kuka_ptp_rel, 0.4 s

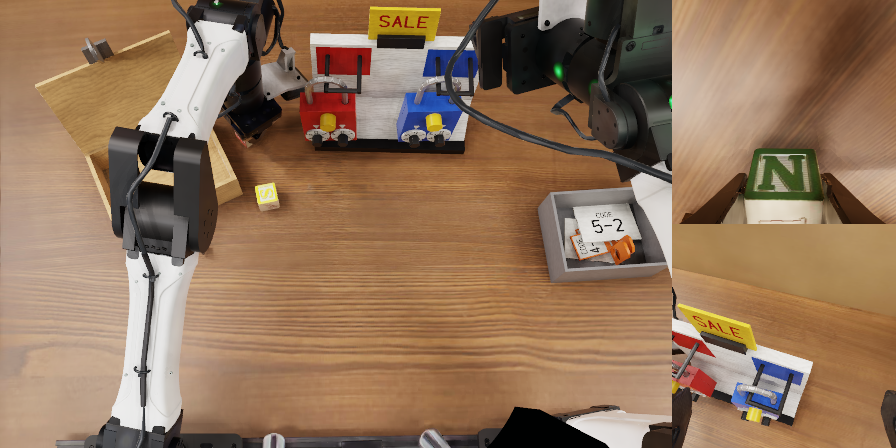R joints 10 85 93 -45 -5 -4, 419 -163 358, 77 22 -60, 27 -96 0, 90. L joints -12 150 133 -75 -3 41, 480 158 23, -3 5 -100, -79 -61 -1, 29. Camera 12 24 910, 33 0 -94, -2 -100 -1

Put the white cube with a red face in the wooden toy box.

R: GRIP(91.2)
L: PTP_REL {A1 0.75, A2 -11.22, A3 -7.02, A4 -0.39, A5 0.00, A6 1.71}
L: GRIP(18.3)
